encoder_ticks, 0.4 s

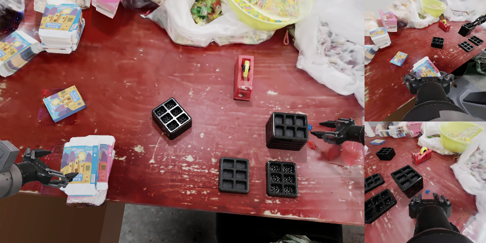R joints -16 35 -40 52 41 -8 -48, 597 -397 36, 43 48 -76, 74 -67 0, 45. L joints -6 17 73 -124 -69 30 9, 362 351 166, 50 -28 -82, -50 -86 -1, 102. Camera 101 5 1010, 44 4 -90, 10 -100 0
1861,2450,1587,2644,2513,1952,1506,45,1977,2239,2879,639,1260,2388,2146,102

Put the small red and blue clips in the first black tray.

1861,2480,1584,2609,2508,1961,1512,44,1977,2239,2879,639,1260,2388,2145,102
